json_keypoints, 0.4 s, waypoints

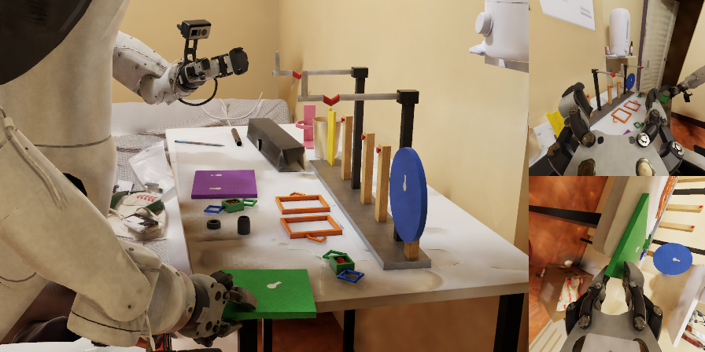R 259 -323 5, 56 67 -50, 32 38 87, 23. L 279 310 275, 61 -71 35, -76 -65 1, 99. Camera 215 -1115 445, 10 95 -29, 99 -10 0
{"right": {"points": [192.4, -402.7, 64.8, 252.3, -331.2, -13.8, 266.1, -314.6, 23.9]}, "left": {"points": [205.6, 395.0, 233.0, 233.2, 271.3, 276.2, 323.9, 348.3, 274.8]}}

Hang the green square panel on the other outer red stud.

{"right": {"points": [190.1, -405.4, 72.0, 254.4, -328.6, 4.2, 263.1, -318.1, 31.0]}, "left": {"points": [213.1, 358.4, 237.0, 251.8, 253.3, 291.4, 306.4, 291.4, 285.0]}}
